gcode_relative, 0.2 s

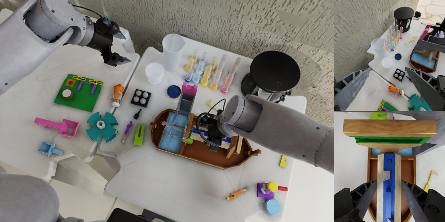R 376 -41 100, -1 26 -97, 100 5 0, 46. L 498 299 290, 45 -42 -79, -81 -56 -16, 82. Camera 100 12 897, 37 13 -92, 34 -94 0

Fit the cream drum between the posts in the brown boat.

T1 G91 G1 X-0.4 Y-3.7 Z-0.1 A0.0 B0.0 C0.0 S0.0
T2 G91 G1 X0.0 Y0.0 Z0.0 A0.0 B0.0 C0.0 S82.6
